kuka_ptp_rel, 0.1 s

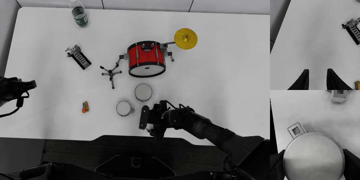R joints 45 106 -45 30 23 -68, 206 -45 31, 3 33 -94, 100 -9 0, 67. L joints 15 60 -55 0 55 0, 264 386 256, 51 16 -85, 29 -96 -1, 22. Camera 100 16 864, 27 2 -96, 6 -100 0

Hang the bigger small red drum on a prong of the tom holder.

R: PTP_REL {A1 -0.04, A2 -0.35, A3 -0.24, A4 -0.64, A5 0.47, A6 0.81}
R: GRIP(26.4)
L: PTP_REL {A1 -0.52, A2 0.35, A3 0.22, A4 0.40, A5 -0.56, A6 -0.29}
L: GRIP(26.0)
